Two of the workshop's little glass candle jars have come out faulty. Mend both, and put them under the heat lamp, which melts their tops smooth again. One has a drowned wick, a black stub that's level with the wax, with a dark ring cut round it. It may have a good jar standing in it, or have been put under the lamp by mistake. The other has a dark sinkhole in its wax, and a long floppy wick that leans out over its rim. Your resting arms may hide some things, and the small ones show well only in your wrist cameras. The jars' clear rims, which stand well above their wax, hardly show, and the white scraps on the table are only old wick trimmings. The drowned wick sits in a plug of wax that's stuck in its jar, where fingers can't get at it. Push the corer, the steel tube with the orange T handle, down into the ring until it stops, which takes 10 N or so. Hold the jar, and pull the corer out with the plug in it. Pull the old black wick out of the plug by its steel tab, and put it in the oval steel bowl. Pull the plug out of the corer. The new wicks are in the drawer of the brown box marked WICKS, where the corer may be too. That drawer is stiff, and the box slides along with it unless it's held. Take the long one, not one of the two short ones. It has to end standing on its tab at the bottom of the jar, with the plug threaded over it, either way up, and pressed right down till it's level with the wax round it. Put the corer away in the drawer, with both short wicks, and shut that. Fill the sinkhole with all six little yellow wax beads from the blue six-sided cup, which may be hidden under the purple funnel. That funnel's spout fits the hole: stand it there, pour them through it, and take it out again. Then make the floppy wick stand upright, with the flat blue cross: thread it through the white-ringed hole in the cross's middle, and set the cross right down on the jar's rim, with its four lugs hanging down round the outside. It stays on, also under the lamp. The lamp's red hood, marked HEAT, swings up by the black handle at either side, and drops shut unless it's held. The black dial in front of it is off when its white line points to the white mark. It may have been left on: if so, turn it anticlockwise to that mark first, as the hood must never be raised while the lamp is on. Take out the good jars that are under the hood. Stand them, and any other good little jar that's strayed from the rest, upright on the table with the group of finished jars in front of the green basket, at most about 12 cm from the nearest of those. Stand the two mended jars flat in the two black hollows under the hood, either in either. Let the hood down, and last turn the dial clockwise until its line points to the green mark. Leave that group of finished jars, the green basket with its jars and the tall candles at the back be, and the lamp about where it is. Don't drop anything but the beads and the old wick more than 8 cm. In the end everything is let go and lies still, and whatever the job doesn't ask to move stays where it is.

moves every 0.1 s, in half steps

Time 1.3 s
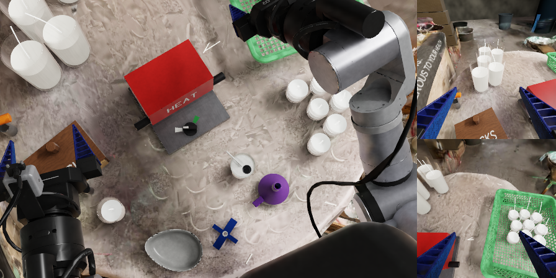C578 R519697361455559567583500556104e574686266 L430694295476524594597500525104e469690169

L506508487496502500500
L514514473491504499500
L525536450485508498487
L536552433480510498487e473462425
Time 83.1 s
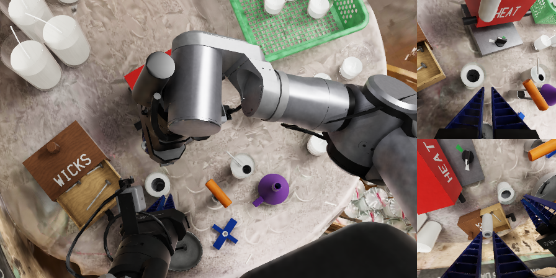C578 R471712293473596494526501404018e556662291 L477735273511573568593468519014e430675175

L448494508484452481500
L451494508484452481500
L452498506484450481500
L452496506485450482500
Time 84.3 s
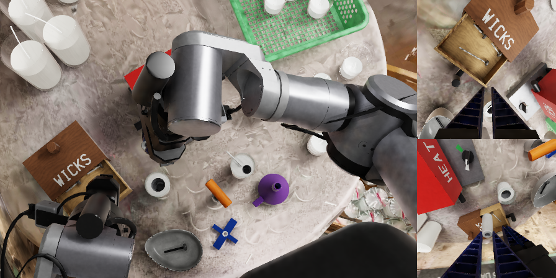C578 R471712293473596494526501404018e556662291 L450735274487592536502464593014e445687188

L469504498488452481500
L470508496486452480500
L472508497486450480500
L474508496487450483500
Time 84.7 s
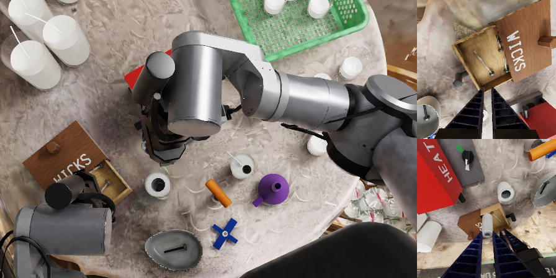C578 R471712293473596494526501404018e556662291 L444737273490597522463476590014e448688195

L477512495485450482500e485490533
L480516495485450482500e475486529
L472516492484452484500
L481520493485456482500
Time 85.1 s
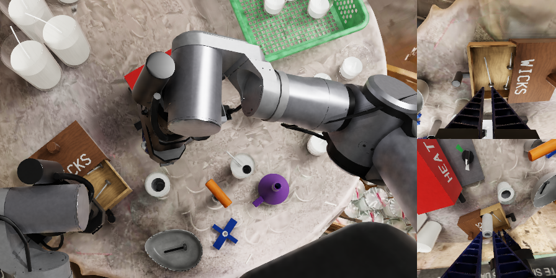C578 R471712293473596494526501404018e556662291 L440740272497600509430492571014e446687201

L484524495485458482500
L493522496490476489500e475486511
L498520499497492498500e466486494
L495512497
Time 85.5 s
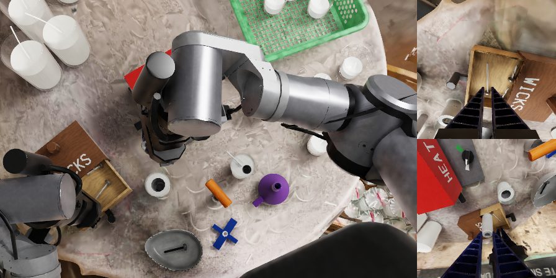C578 R471712293473596494526501404018e556662291 L438744271502600504420499559014e444685204

L501504498
hold
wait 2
L500506500
L500510500
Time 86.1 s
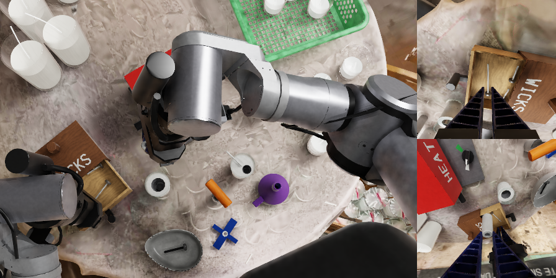C578 R471712293473596494526501404018e556662291 L438745271502600504420500560014e443685203

L502518501
L503524499e481490496
L504520498e475488494
L496516495
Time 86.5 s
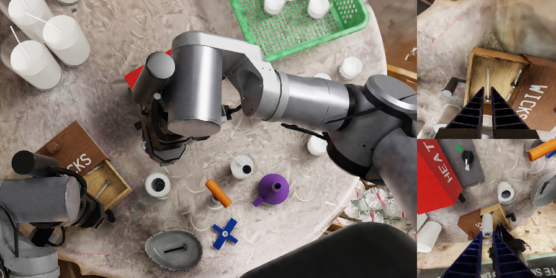C578 R471712293473596494526501404018e556662291 L438749271502600504420500560014e441684202

L502514501
L500514500
L500516500e488492500
L503514499e484492500
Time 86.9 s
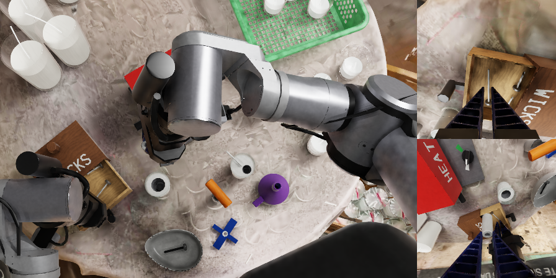C578 R471712293473596494526501404018e556662291 L439752272503600504420500560014e440683202

L498512499
L500506500
hold
hold
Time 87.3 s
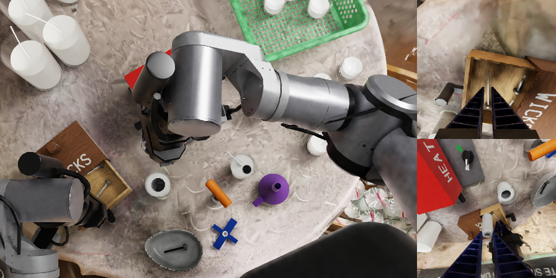C578 R471712293473596494526501404018e556662291 L438753271502600504420500560014e439683202

hold
L500502500
L501504503500502500500
L501508503
L501510503
L502512501e491494504
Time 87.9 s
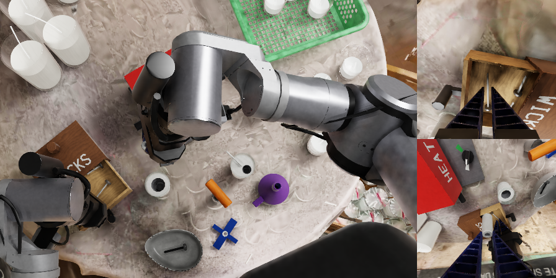C578 R471712293473596494526501404018e556662291 L439755272503600504420500560014e439683202

L502512501e489492503
L498510499
L500506500
L500502500498502499487
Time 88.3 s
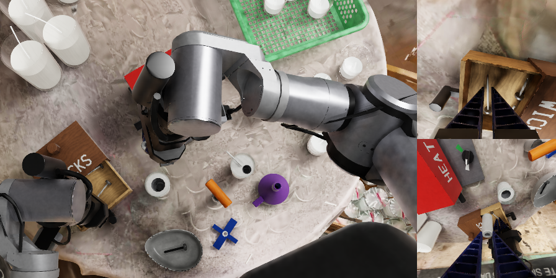C578 R471712293473596494526501404018e556662291 L438757272502600504420500561009e438682202

L502502501498502499486
hold
hold
hold
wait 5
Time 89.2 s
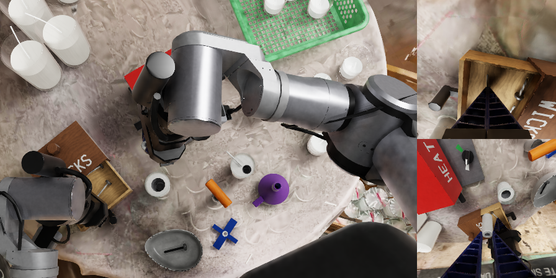C578 R471712293473596494526501404018e556662291 L438757272503600503421500561002e438682203

L500490500
L500482500
L499462502
L498446503
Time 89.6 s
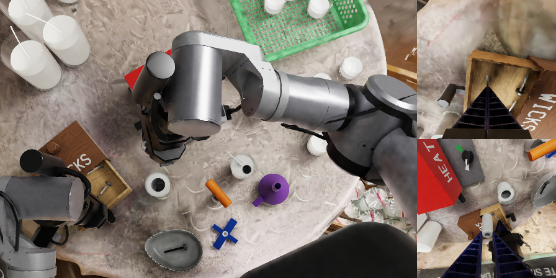C578 R471712293473596494526501404018e556662291 L439752271503600502421501561002e436681203

L498444508506510509499
L498450508512520514499e469480486
L501462505514532523499e466478475
L502472501516540528499
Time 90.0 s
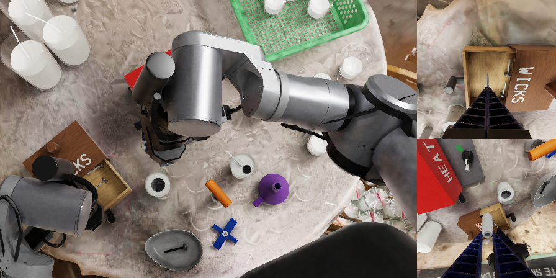C578 R471712293473596494526501404018e556662291 L438743273491599511433486573002e431678200

L511478502517544529499
L509478501516544531499
L514480499517544529499
L514480499517544529499
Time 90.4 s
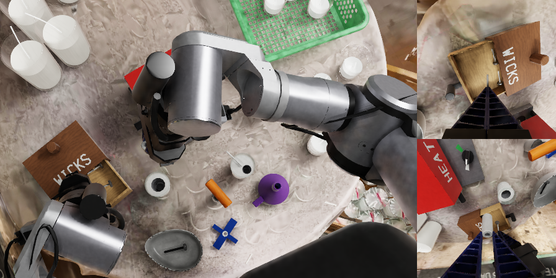C578 R471712293473596494526501404018e556662291 L439738274475592529466463586002e428676193

L515484498516544531499
L517484499516544531499
L519486495516544531499
L518486497516544531499
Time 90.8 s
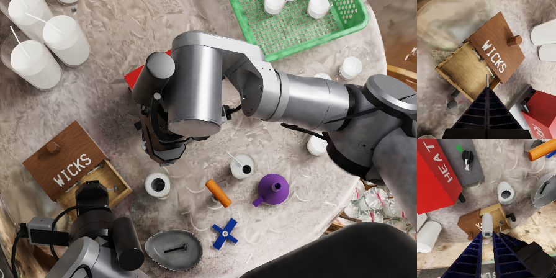C578 R471712293473596494526501404018e556662291 L442734275466579551505448585002e426673186

L521488496515542530499
L521488496516542531499
L522490495516542531499
L521492492514542532499
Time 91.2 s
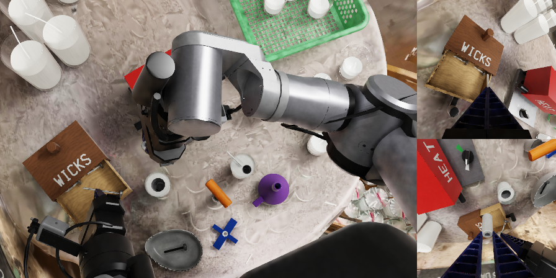C578 R471712293473596494526501404018e556662291 L446731275468563571544444570002e424669178

L520492494514540534499e503490460
L519492495516538535499e505492461
L521498492514538534499
L520496491513538536499
